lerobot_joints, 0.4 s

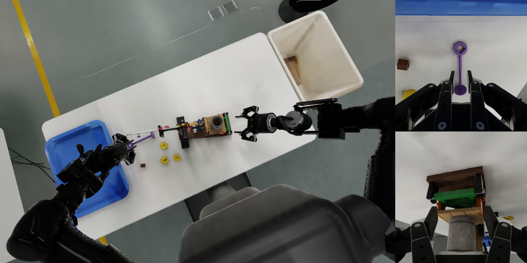R joints 51 -40 -21 87 63 -1 -1, 301 -153 91, 27 54 -80, -91 42 -3, 62. L joints -74 30 42 -68 123 3 -19, 375 305 64, 24 -22 -94, 97 10 22, 25. Camera 235 51 926, 11 -4 -99, -33 -94 0
{"right_j1.pos": 51.4, "right_j2.pos": -40.2, "right_j3.pos": -21.1, "right_j4.pos": 87.5, "right_j5.pos": 63.2, "right_j6.pos": -0.9, "right_j7.pos": -1.3, "right_grip.pos": 70, "left_j1.pos": -74.0, "left_j2.pos": 29.7, "left_j3.pos": 42.0, "left_j4.pos": -68.4, "left_j5.pos": 122.8, "left_j6.pos": 2.9, "left_j7.pos": -18.6, "left_grip.pos": 28}

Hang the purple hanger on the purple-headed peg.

{"right_j1.pos": 51.4, "right_j2.pos": -40.2, "right_j3.pos": -21.1, "right_j4.pos": 87.5, "right_j5.pos": 63.2, "right_j6.pos": -0.9, "right_j7.pos": -1.3, "right_grip.pos": 71, "left_j1.pos": -71.3, "left_j2.pos": 24.6, "left_j3.pos": 40.9, "left_j4.pos": -64.7, "left_j5.pos": 121.5, "left_j6.pos": 1.6, "left_j7.pos": -17.4, "left_grip.pos": 27}
